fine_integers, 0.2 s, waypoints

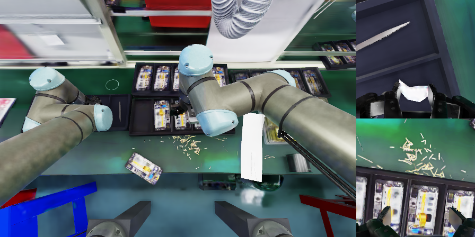R 469 -1 130, 0 0 -100, -16 99 0, 87. L 502 421 24, 1 0 -100, -95 32 -1, 46. Camera 235 43 699, 36 -1 -93, 0 -100 0
46926,-137,13011,2505,-31298,31,8660,50172,42053,2415,-18347,25454,-94,4592

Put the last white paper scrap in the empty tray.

46909,-127,13004,2491,-31305,49,8741,50203,41977,2603,-18359,25470,-69,5631
